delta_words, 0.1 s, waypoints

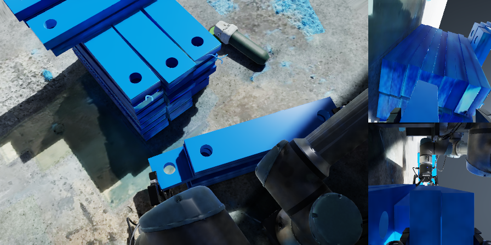R 488 916 441, -95 -1 -32, 1 -100 0, 69. L -83 952 254, -21 1 98, -29 -96 -5, 88. Camera 1100, 0 91 42, 100 0 0

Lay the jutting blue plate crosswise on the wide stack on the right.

R up 1 tipright 1 close 41 L right 2 down 1 away 1 tipaway 0
